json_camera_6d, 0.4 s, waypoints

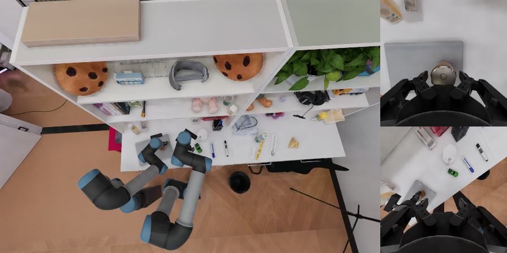R -36 140 1232, -2 28 96, 82 55 -14, 85. L -248 162 1473, -3 18 98, 96 -26 8, 85. Camera 1553, 0 -28 -96
{"right": {"position": [-0.036, 0.140, 1.232], "rotation": [0.568, -0.788, 0.238, 0.823, 0.550, -0.143], "gripper": 0.085}, "left": {"position": [-0.248, 0.162, 1.473], "rotation": [-0.272, -0.949, 0.160, 0.962, -0.263, 0.079], "gripper": 0.085}}

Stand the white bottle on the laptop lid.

{"right": {"position": [-0.036, 0.141, 1.232], "rotation": [0.568, -0.788, 0.238, 0.823, 0.550, -0.143], "gripper": 0.085}, "left": {"position": [-0.255, 0.145, 1.412], "rotation": [-0.309, -0.947, 0.088, 0.949, -0.302, 0.088], "gripper": 0.085}}
